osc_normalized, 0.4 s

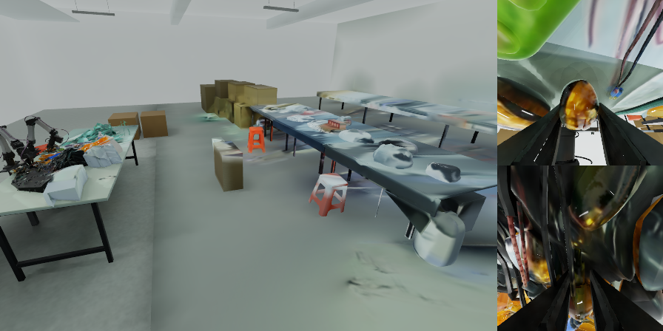R 239 -365 43, 26 2 -97, -96 8 -25, 25. L 185 212 22, -44 -7 -89, 15 -99 0, 46. Camera 1726 -3287 1052, 27 88 -39, 95 -30 0

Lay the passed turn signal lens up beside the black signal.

[0.001, 0.003, -0.001, 0.001, 0.002, -0.012, 1.00, 0.003, -0.001, -0.003, 0.000, -0.002, 0.007, -0.36]
